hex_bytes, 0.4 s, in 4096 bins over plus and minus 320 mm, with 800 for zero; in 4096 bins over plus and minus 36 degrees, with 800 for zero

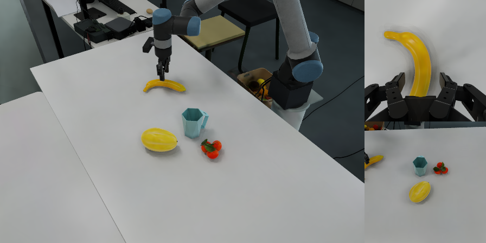R -83 887 1228, 0 100 0, 25 0 97, 60. Camera 955, 0 70 72, 100 0 0

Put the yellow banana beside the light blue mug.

7FE7F57FE8008017F84C6
